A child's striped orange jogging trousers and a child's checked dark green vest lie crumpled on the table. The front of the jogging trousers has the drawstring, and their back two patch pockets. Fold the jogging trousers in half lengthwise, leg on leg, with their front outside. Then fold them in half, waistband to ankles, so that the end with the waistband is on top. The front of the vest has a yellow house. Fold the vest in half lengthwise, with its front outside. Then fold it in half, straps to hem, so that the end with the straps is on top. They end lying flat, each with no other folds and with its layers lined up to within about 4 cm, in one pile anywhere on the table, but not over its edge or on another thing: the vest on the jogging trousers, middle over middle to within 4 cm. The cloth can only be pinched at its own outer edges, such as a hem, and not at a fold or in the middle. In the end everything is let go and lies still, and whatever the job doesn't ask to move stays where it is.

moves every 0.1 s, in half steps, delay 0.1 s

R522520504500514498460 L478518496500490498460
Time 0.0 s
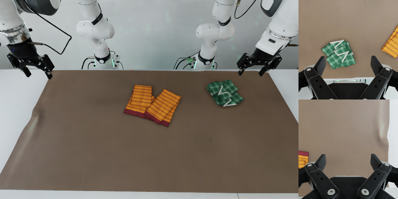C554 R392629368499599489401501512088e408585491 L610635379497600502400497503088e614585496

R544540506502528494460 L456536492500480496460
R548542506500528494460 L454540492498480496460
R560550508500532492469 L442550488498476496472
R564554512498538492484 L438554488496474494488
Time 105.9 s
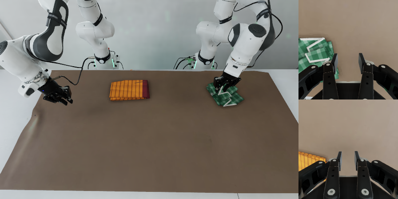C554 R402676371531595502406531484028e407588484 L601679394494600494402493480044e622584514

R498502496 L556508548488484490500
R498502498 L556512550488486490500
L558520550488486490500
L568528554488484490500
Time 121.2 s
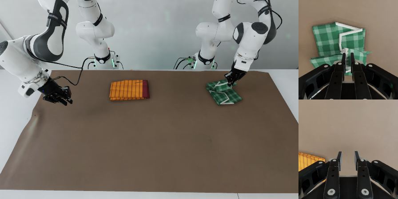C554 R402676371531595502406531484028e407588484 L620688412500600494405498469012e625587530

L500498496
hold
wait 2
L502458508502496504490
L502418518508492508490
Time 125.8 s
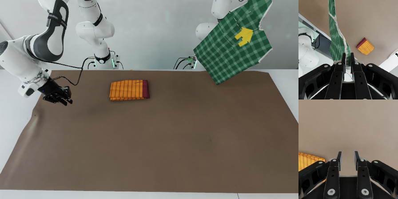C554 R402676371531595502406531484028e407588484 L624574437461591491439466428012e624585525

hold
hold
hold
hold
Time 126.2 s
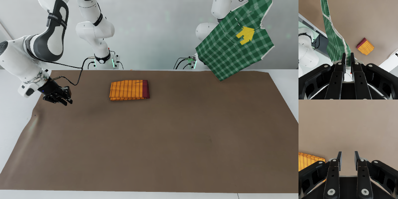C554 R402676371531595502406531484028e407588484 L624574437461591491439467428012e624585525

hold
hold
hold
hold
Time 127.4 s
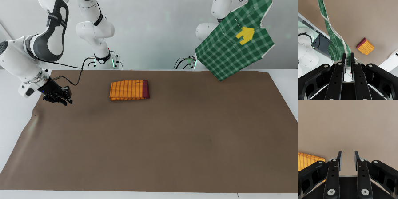C554 R402676371531595502406531484028e407588484 L624574437461591491439467428012e624585525

hold
hold
hold
hold
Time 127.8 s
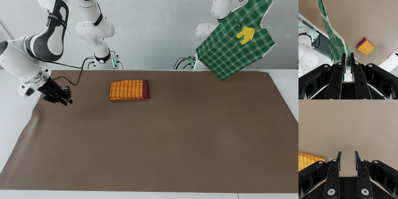C554 R402676371531595502406531484028e407588484 L624574437461591491439467428012e624585525

hold
hold
hold
hold
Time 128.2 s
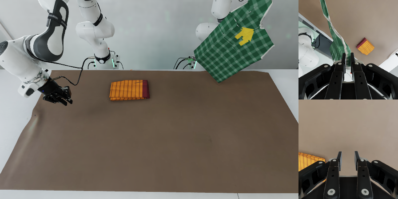C554 R402676371531595502406531484028e407588484 L624574437461591491439467428012e624585525

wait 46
L498514498502502496490
L498526498504502494490
L496538496506504490490
L494544496508504490490
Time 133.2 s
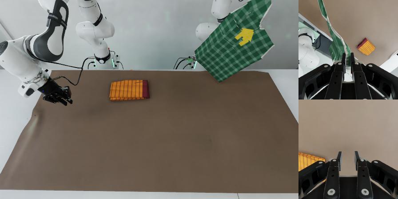C554 R402676371531595502406531484028e407588484 L624577436462592492438469428012e624585525

L482538486508504492490
L470528474506502492490
L462518464504502492490
L458514458506500492490
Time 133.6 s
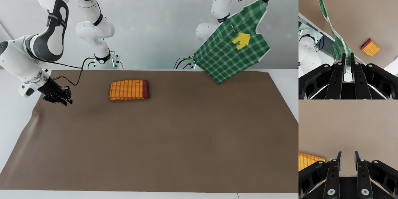C554 R402676371531595502406531484028e407588484 L619581434466594496434473430012e623585525

L456510452506498494490
L456510444508498494490
L452524436508498494490
L446536432508496494490
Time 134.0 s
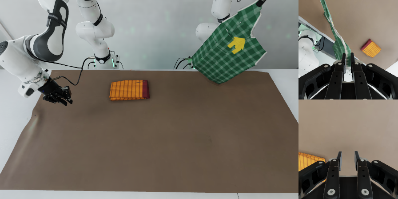C554 R402676371531595502406531484028e407588484 L612584428468595498432476431012e621585523

L452536442506496494490
L454548448506496496490
L458556452506496496490
L460566452504496496490
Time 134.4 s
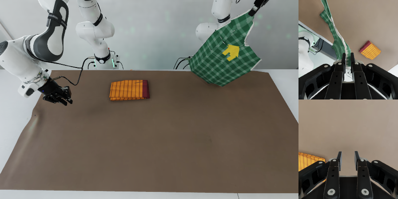C554 R402676371531595502406531484028e407588484 L603591419470595499431478431012e619584520

L470554462504496496490
L468556464504496496490
L466558462504496496490
L460564458502496496490
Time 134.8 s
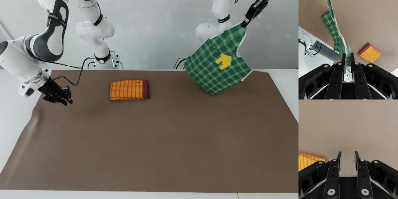C554 R402676371531595502406531484028e407588484 L598600414472596500431479431012e619584520

L468552466504496496490
L468556464504496496490
L466558460504496496490
L462566452502496496490
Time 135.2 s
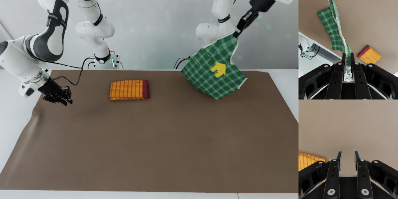C554 R402676371531595502406531484028e407588484 L592609409473596500430480431012e618584520

L470552458504494496490
L468556456504494496490
L466558452504494496490
L460564446504496496490
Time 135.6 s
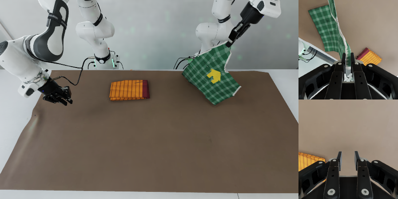C554 R402676371531595502406531484028e407588484 L586618404474597500430481431012e617584518

L470552456504496496490
L468554454504496496490
L466556450504494496490
L460564444502494496490
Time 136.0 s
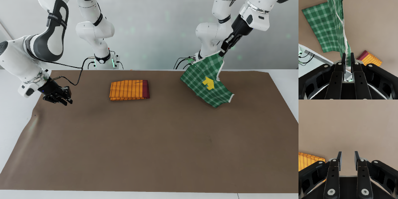C554 R402676371531595502406531484028e407588484 L580626399476597500429482432012e616584515

L468552452504494496490
L466554450504492496490
L462554446502492496490
L456560440502492496490
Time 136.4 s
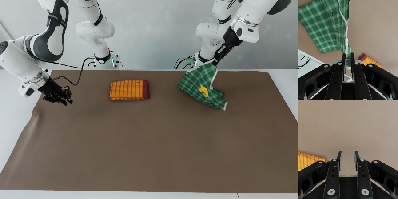C554 R402676371531595502406531484028e407588484 L575634395477597500429483432012e614584511

L466548450502492496490
L464552446502492496490
L462554442502490496490
L456560436500488494490
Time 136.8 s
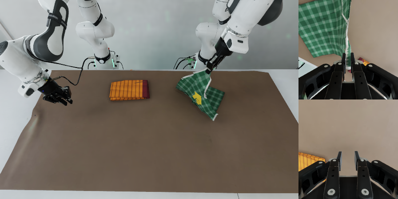C554 R402676371531595502406531484028e407588484 L567643388479598498430484431012e612584505

L464548446502490496490
L462552444502490496490
L460554440500490496490
L456558434500488494490
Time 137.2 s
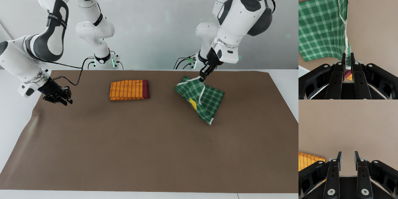C554 R402676371531595502406531484028e407588484 L561650383481598496431484430012e610585500

L464548444502490496490
L460550440502490496490
L458550434500488496490
L452556426500488496490
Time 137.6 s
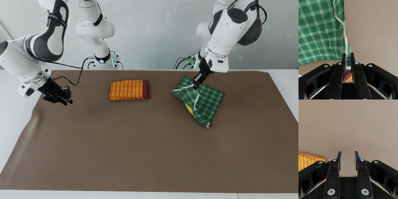C554 R402676371531595502406531484028e407588484 L554658378483598494432484428012e608586494

L462546436502490496490
L460550432502490496490
L458552426500488496490
L452558422500486496490
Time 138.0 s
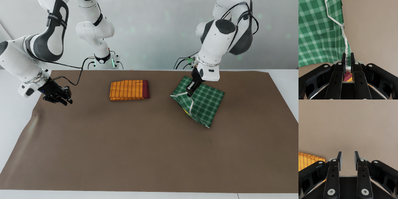C554 R402676371531595502406531484028e407588484 L548665372485599493433484427012e605588487

L460550432500488496490
L458554432502488496490
L456556428500488496490
L452562422500488496490
